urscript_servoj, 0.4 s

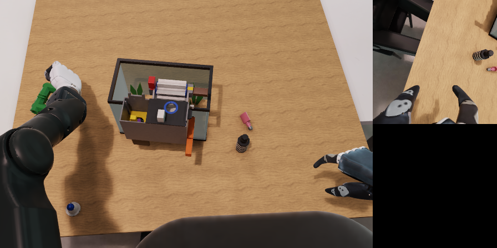R joints -14 -83 18 -39 13 23 20, 321 -261 189, 4 41 -91, 94 30 18, 46, tips 11 88 175, 12 148 182, -3 97 122, -22 100 124, -41 101 123. L joints -85 30 -138 43 -7 26 -6, 643 361 74, 20 66 -73, 95 -30 -1, 23, tips -10 97 174, -10 140 186, 4 98 123, 23 100 124, 41 103 123. Camera 109 34 886, 45 -2 -89, -5 -100 0
servoj([-0.2444, -1.4561, 0.3170, -0.6879, 0.2345, 0.3949, 0.3534]) # right
rq_move(135) # right
set_thumb([0.011, 0.088, 0.175]) # right
set_index([0.012, 0.148, 0.182]) # right
set_middle([-0.003, 0.097, 0.122]) # right
set_ring([-0.022, 0.100, 0.124]) # right
set_little([-0.041, 0.101, 0.123]) # right
servoj([-1.4763, 0.5209, -2.4109, 0.7558, -0.1248, 0.4462, -0.1025]) # left
rq_move(195) # left
set_thumb([-0.010, 0.097, 0.174]) # left
set_index([-0.010, 0.140, 0.186]) # left
set_middle([0.004, 0.098, 0.123]) # left
set_ring([0.023, 0.100, 0.124]) # left
set_little([0.041, 0.103, 0.123]) # left

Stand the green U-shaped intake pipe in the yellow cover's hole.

servoj([-0.3505, -1.3432, 0.3630, -0.6950, 0.1739, 0.3757, 0.3582]) # right
rq_move(124) # right
set_index([0.012, 0.147, 0.182]) # right
servoj([-1.5593, 0.6342, -2.3743, 0.5785, -0.1400, 0.3800, -0.0854]) # left
rq_move(255) # left
